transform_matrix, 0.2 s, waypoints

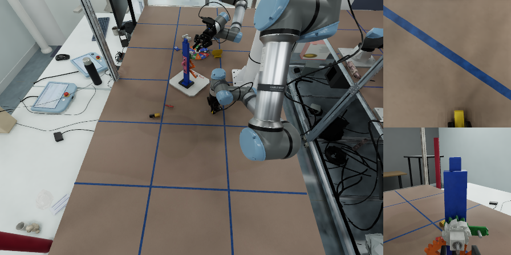R 396 -47 250, 59 76 -27, 79 -62 -3, 34. L 270 294 18, -1 -1 -100, -56 83 0, 17. Camera 383 1114 1006, 2 -57 -82, -100 -4 0
right matrix: 0.183 0.788 0.588 0.396 0.194 -0.615 0.764 -0.047 0.964 -0.025 -0.265 0.250; gripper: 0.034
left matrix: -0.827 -0.563 -0.011 0.270 -0.563 0.827 -0.010 0.294 0.014 -0.002 -1.000 0.018; gripper: 0.017

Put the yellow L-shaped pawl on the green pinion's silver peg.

right matrix: 0.180 0.788 0.588 0.396 0.189 -0.615 0.766 -0.047 0.965 -0.026 -0.259 0.251
left matrix: -0.825 -0.565 -0.015 0.270 -0.565 0.825 -0.010 0.294 0.018 0.000 -1.000 0.020; gripper: 0.000
